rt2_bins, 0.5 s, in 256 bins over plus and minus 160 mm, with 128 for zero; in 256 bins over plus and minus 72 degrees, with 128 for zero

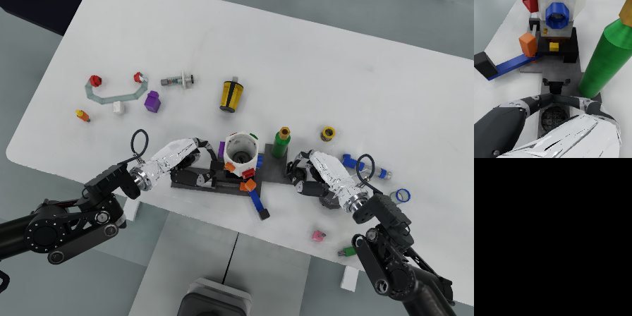R 436 -57 44, -19 76 -62, 97 26 1, 0, tips -1 116 194, -2 150 200, -11 117 143, -31 122 144, -48 129 144. L 384 102 68, 19 -85 -49, 98 22 0, 20, tips 26 106 197, 28 157 205, 31 119 145, 50 121 142, 66 128 140. Camera 241 -21 760, 25 12 -96, 36 -93 -2

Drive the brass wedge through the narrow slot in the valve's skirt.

0 128 128 128 128 128 128 255 128 128 128 128 128 128 128 128 128 128 128 128 128 128 128 129 123 128 128 128 128 255 128 128 128 128 128 128 128 128 128 128 128 128 128 128 128
